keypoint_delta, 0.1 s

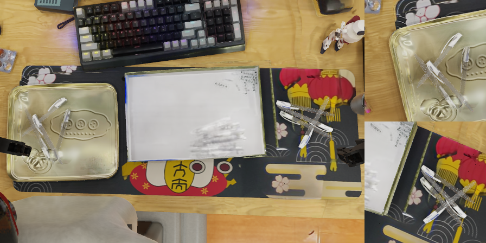R 286 576 6, -2 100 4, 91 0 41, 31. L -339 579 5, 0 99 -13, 98 -3 -18, 28. Camera 714, -4 99 10, 100 4 0

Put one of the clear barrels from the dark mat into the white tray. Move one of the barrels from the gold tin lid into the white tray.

R501499499507500499498500495 L502499493499500496499500497
